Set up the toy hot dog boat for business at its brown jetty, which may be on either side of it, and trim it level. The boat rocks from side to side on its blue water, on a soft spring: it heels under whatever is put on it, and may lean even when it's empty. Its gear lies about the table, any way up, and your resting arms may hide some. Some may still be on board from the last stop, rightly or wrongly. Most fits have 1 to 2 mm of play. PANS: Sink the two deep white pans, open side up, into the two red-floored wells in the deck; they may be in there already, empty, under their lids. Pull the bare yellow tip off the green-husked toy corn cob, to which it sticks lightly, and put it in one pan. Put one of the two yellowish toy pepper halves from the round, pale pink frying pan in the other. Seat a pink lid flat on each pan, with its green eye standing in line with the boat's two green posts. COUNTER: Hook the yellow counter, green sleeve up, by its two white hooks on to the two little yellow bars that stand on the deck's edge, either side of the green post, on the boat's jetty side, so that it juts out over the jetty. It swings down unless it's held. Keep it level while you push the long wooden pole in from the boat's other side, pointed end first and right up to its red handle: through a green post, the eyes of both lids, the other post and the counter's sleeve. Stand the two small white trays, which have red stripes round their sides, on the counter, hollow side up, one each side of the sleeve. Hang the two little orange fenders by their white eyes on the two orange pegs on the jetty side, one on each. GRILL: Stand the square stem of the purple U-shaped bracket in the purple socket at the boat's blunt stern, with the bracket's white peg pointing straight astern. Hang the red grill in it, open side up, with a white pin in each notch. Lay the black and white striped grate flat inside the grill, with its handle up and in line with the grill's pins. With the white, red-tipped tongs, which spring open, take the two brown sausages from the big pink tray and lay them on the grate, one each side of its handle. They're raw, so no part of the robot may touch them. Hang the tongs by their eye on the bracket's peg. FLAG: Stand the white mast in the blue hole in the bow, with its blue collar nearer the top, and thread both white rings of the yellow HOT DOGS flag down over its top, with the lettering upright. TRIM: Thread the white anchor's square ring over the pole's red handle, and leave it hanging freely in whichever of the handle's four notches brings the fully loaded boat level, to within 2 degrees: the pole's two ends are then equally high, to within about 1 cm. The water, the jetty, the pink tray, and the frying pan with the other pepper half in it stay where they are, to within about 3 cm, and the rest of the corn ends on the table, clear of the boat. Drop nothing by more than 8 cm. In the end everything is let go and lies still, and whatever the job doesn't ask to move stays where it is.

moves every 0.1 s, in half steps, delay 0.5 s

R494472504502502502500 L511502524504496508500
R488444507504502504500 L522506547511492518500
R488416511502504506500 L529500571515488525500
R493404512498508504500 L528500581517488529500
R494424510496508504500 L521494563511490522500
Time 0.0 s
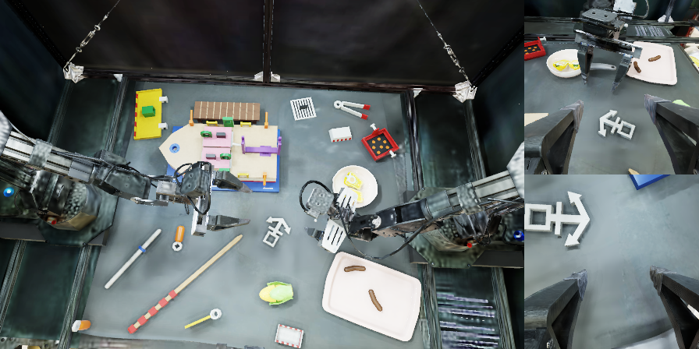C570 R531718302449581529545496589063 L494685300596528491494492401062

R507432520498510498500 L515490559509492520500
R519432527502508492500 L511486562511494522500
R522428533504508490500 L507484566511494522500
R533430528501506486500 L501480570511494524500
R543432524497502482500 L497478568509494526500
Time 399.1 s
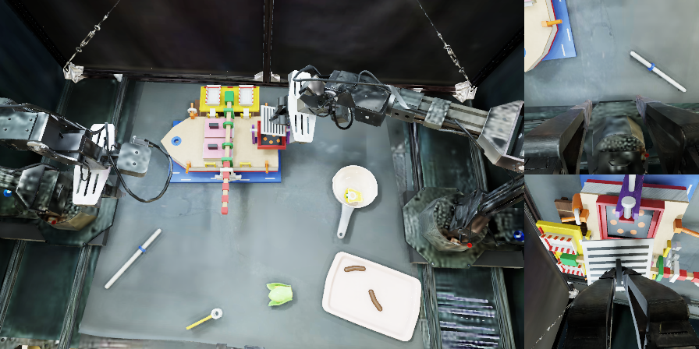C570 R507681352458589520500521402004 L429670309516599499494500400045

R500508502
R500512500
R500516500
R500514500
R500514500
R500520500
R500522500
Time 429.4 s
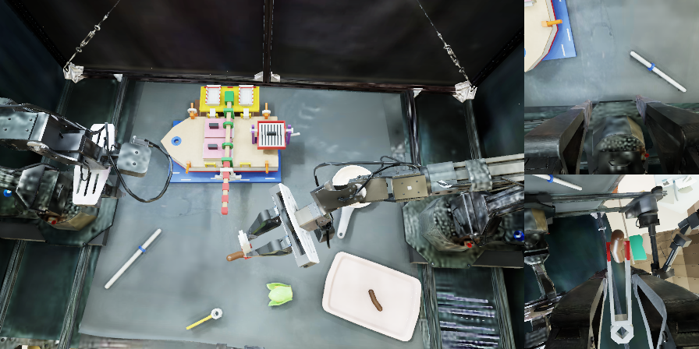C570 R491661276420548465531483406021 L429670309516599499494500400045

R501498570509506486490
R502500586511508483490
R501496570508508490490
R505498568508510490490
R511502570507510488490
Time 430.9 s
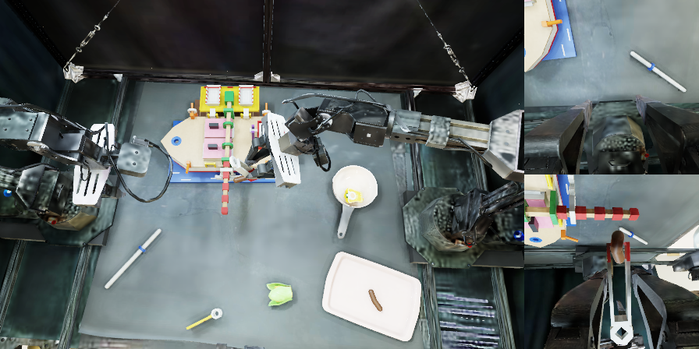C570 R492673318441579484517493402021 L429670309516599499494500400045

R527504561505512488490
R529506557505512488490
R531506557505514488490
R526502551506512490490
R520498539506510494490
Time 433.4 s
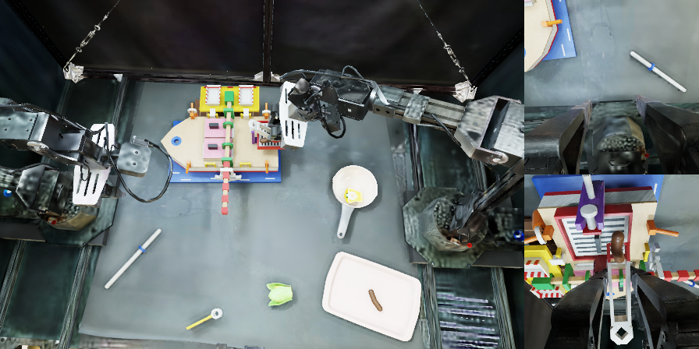C570 R504688347463593502497501400021 L429670309516599499494500400045

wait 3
R500506500
R498512500498500502490
R498516500
R498514500498498502490
R500516500
R500520498
R500522500
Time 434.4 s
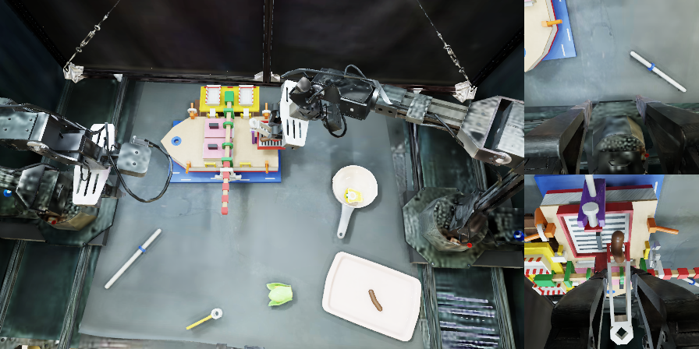C570 R504687347462593502497501400021 L429670309516599499494500400045

R500520500
R498514500
R498512500
R500512500
R500512500
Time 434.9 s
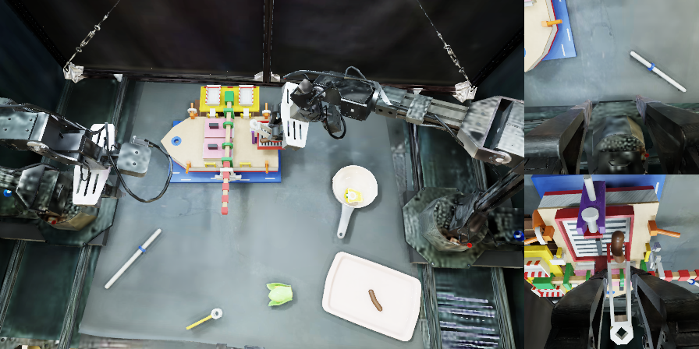C570 R504689347460592502497501400021 L429670309516599499494500400045

R500512500
R500512500
R498508500
R500506500
hold
hold
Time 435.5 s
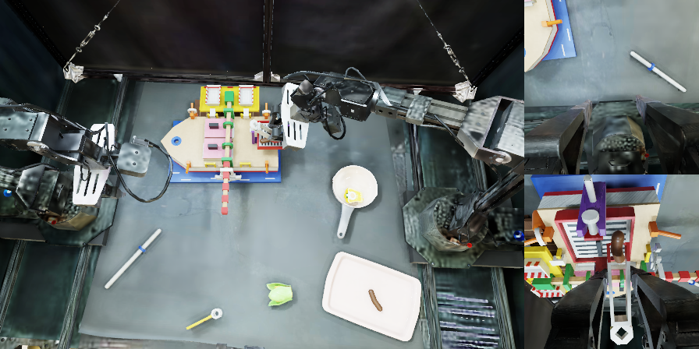C570 R504690347460592502497501400021 L429670309516599499494500400045

hold
R500502500500500498514
R500500500500500498506
hold
R498496500
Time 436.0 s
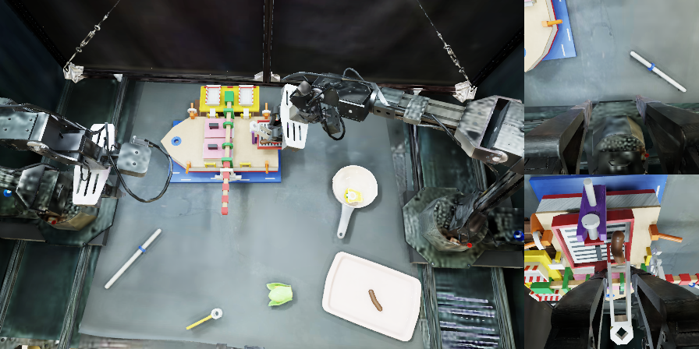C570 R504691347461592501498500400021 L429670309516599499494500400045

R496496500
R496496500
R498496500
R498480500
R498466500
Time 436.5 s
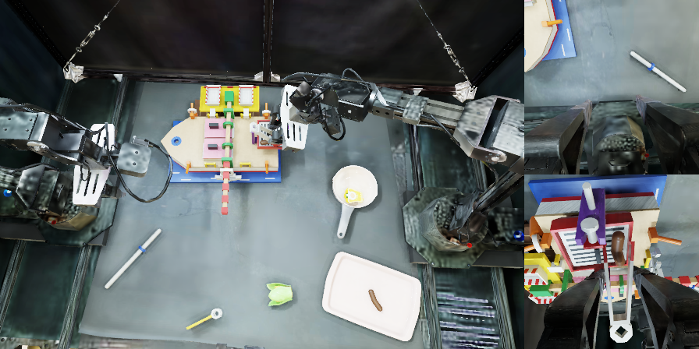C570 R505692347462592501498500400027 L429670309516599499494500400045

R500448500
R500430500
R500440500
R502462500
R502480500
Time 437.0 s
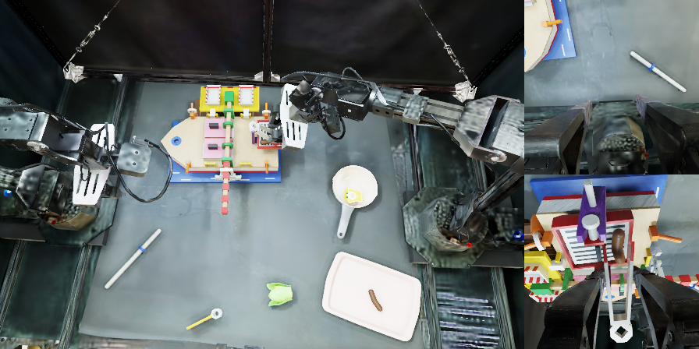C570 R505690347462593501498500400027 L429670309516599499494500400045

R500482500
R500482500
R500484500
R500486500
R500492502
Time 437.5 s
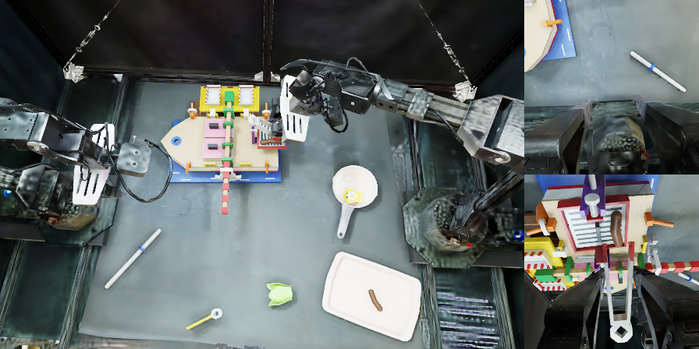C570 R505683347463593500498499400027 L429670309516599499494500400045

R500496500
hold
hold
hold
R501510470500488498500
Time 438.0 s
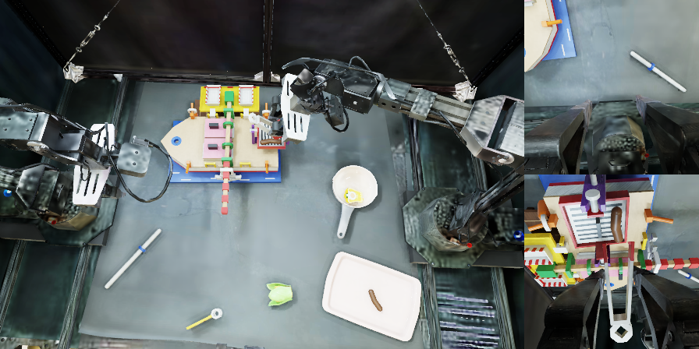C570 R505682347462592501498500400027 L429670309516599499494500400045

R499520442500478496500
R499522440500478496500
R501524428500474496500
R504526422500470496500
R504524424500470496500
R508526420500468494500
R514528415500466494500
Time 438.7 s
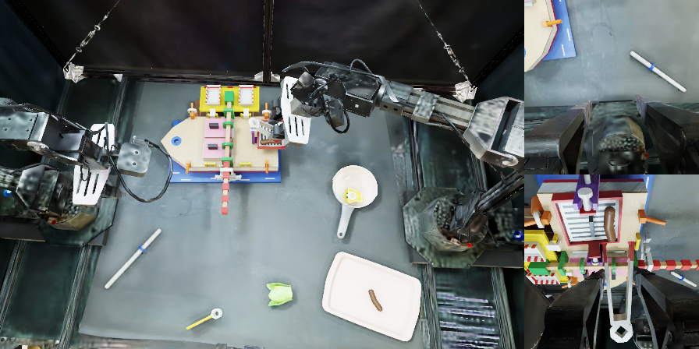C570 R504682343462593499504501400027 L429670309516599499494500400045

R514526421500468494500
R516526419500468494500
R522528417500466494500
R522528423500470494500
R526528423500468496500
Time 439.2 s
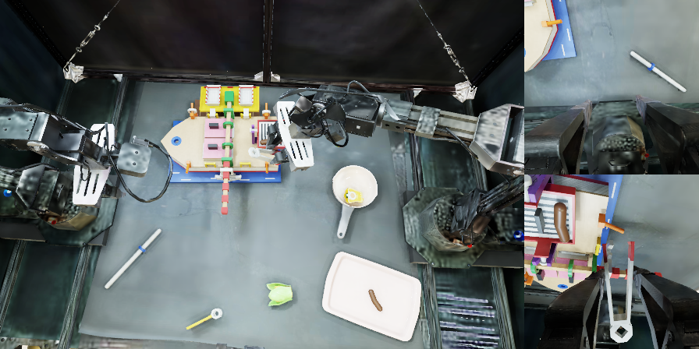C570 R505685329465593493525502403027 L429670309516599499494500400045

R528528421500466496500
R527526429500470496500
R531528427500468494500
R536530422500464494500
R535528432500468496500
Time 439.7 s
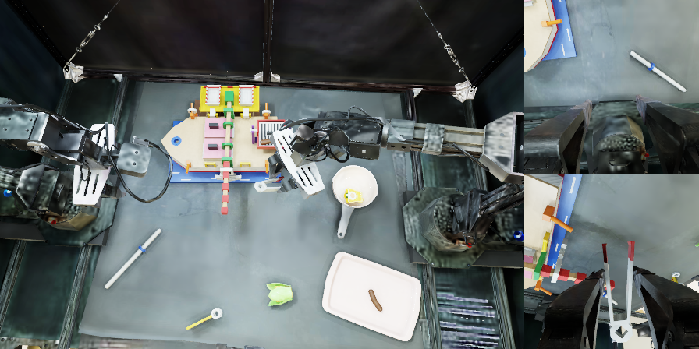C570 R508688312469594486547502412027 L429670309516599499494500400045

R539528430500468494500
R545530428500466494500
R541528436500470494500
R545530436500468494500
R551532436500464496500
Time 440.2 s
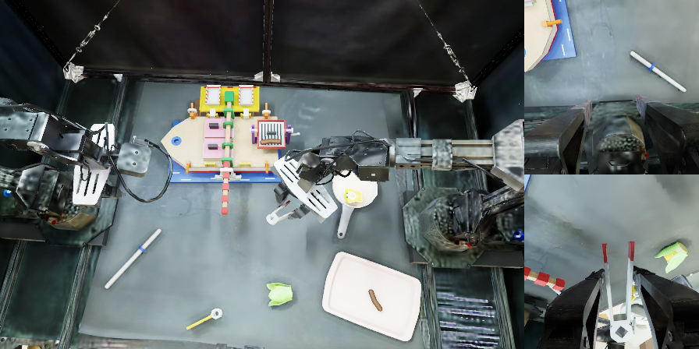C570 R513691298475595480567502426027 L429670309516599499494500400045

R547530442500468496500
R551528442500468494500
R557530439500466494500
R552528448500470494500
R556530447500468494500
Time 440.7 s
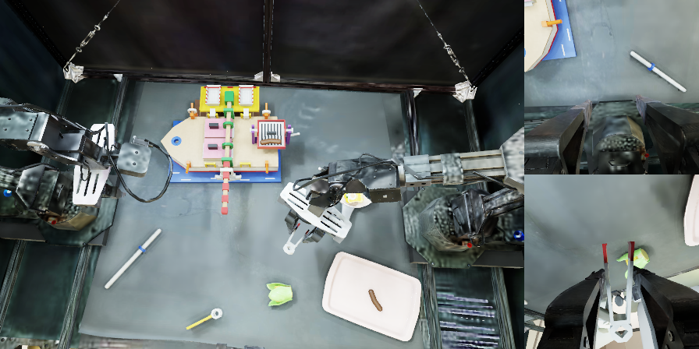C570 R520694284481595475582502443027 L429670309516599499494500400045

R564532447500464494500
R558528455500470494500
R560530455500468494500
R568532453500464494500
R560528461500470496500
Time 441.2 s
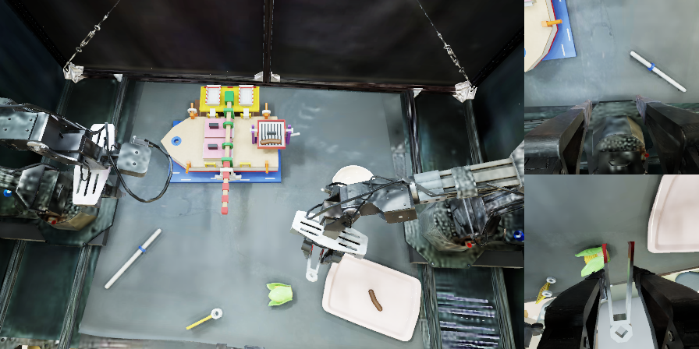C570 R529697273488595471593501464027 L429670309516599499494500400045

R564528461500468496500
R572532463500464494500
R563528469500470494500
R567528471500470494500
R573530473500466494500
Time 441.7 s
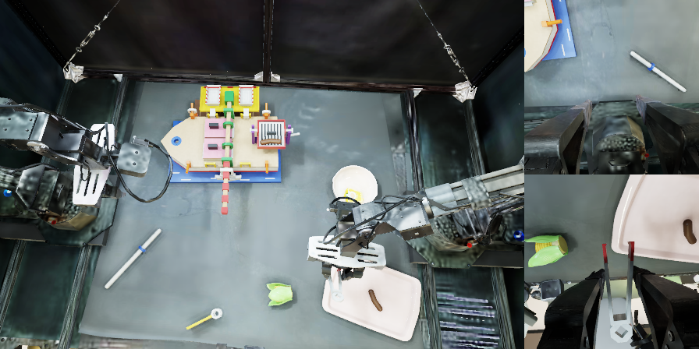C570 R540700263495595469599501488027 L429670309516599499494500400045

R565528475500470494500
R563526479500472494500
R557524483502474496500
R555522485502476496500
R545520488502480496500
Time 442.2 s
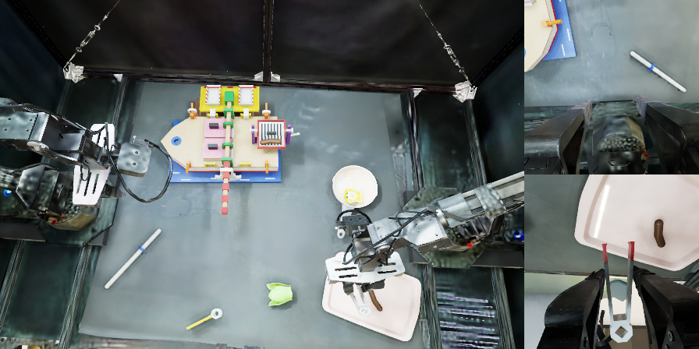C570 R552703256503595468599501512027 L429670309516599499494500400045

R536526494502484494500
R530530497502488494500
R526532499502492494500
R526534499502494492500
R526534499502494492500
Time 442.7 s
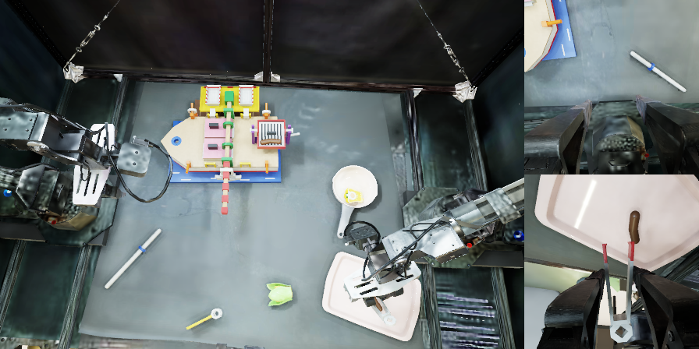C570 R562705251508595469595502530027 L429670309516599499494500400045

R526534501504492492500
R526532501504492492500
R524530501504494492500
R522526501504496492500
R520524503504496492500
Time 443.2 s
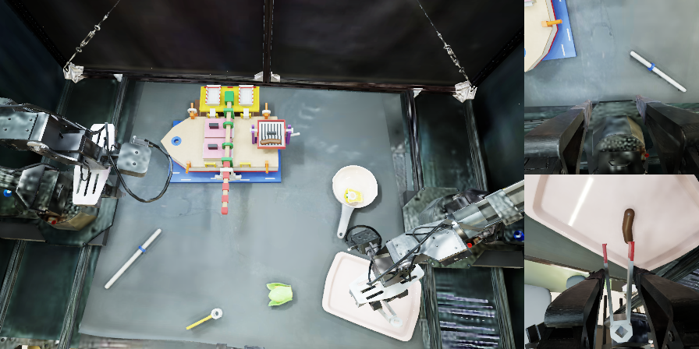C570 R565707250509594468593503536027 L429670309516599499494500400045

R520524503502496492500
R518522503502496492500
R518522503504498492500
R516520505504498492500
R514516503504498494500
